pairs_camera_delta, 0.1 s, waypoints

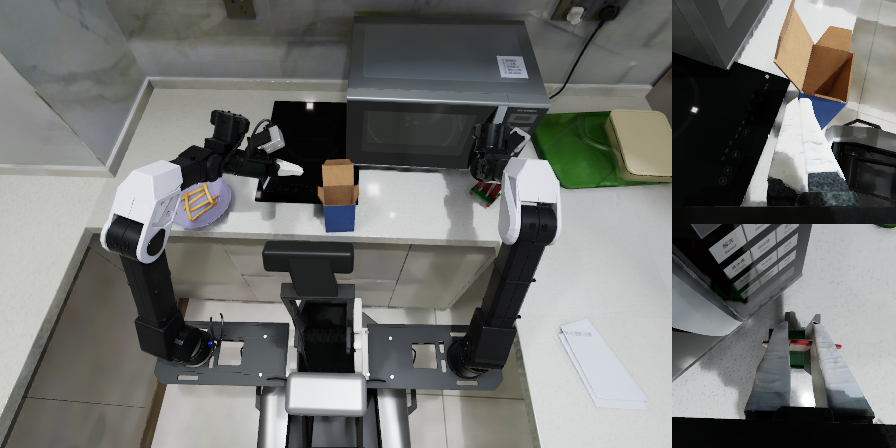R 436 -146 948, 56 -12 82, 67 64 -37, 20. L -97 -125 842, 85 6 53, 24 84 -49, 0. Camera 888, -2 -49 -87

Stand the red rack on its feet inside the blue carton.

R: position x=+0 y=-1 z=-6 rotation rx=-0.8 ry=+0.0 rz=-0.3 grip=-10 | L: position x=+0 y=+27 z=+8 rotation rx=+1.7 ry=+2.0 rz=-4.5 grip=+41
